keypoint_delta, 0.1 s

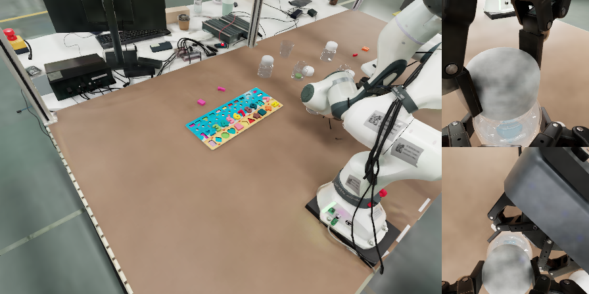R 649 667 835, 0 100 0, -84 0 54, 61. L 654 735 837, 84 50 18, 21 0 -98, 77. Camera 775, 6 75 66, 100 -8 0

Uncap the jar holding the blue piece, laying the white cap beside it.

R499470500465500521532500478 L499502499492500539509500461
